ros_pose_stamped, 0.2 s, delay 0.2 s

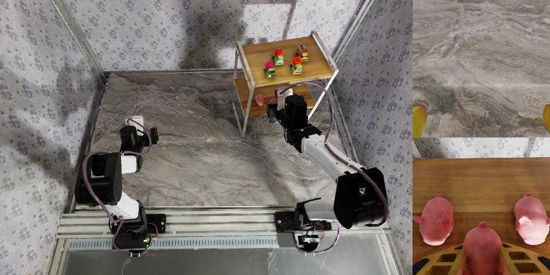R 406 -221 183, 87 14 -48, 16 -99 1, 21. L 381 325 61, 87 4 -49, 4 -100 -2, 93. Camera -149 33 951, 48 1 -88, -1 -100 -2
right_pose: {position: {x: 0.4064, y: -0.2211, z: 0.1828}, orientation: {x: -0.857, y: -0.070, z: -0.509, w: 0.038}}
right_gripper: {position: 0.0209}
left_pose: {position: {x: 0.3807, y: 0.3250, z: 0.0605}, orientation: {x: -0.862, y: -0.014, z: -0.506, w: 0.017}}
left_gripper: {position: 0.0930}

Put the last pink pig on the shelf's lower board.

right_pose: {position: {x: 0.4114, y: -0.2206, z: 0.1758}, orientation: {x: -0.859, y: -0.071, z: -0.506, w: 0.040}}
right_gripper: {position: 0.0000}
left_pose: {position: {x: 0.3807, y: 0.3248, z: 0.0605}, orientation: {x: -0.862, y: -0.013, z: -0.507, w: 0.017}}
